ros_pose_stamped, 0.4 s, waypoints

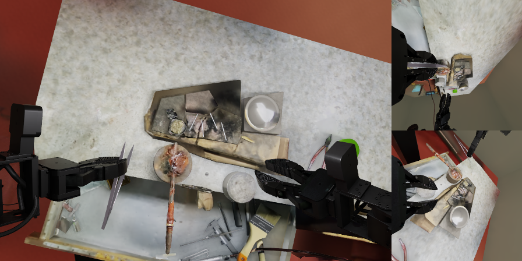R 339 -210 126, 20 51 -83, 72 -65 -23, 31. L 294 106 117, 30 -70 -65, -5 -69 72, 11. Camera 310 72 743, 14 -17 -98, 19 -96 20
right_pose: {position: {x: 0.3394, y: -0.2105, z: 0.1264}, orientation: {x: -0.887, y: -0.362, z: -0.199, w: 0.209}}
right_gripper: {position: 0.0313}
left_pose: {position: {x: 0.2937, y: 0.1062, z: 0.1169}, orientation: {x: 0.907, y: 0.035, z: 0.149, w: 0.393}}
left_gripper: {position: 0.0115}

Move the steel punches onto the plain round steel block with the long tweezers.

right_pose: {position: {x: 0.3506, y: -0.0922, z: 0.1710}, orientation: {x: -0.928, y: -0.145, z: -0.236, w: 0.250}}
right_gripper: {position: 0.0316}
left_pose: {position: {x: 0.3834, y: 0.0540, z: 0.1299}, orientation: {x: 0.861, y: 0.211, z: 0.132, w: 0.443}}
left_gripper: {position: 0.0000}
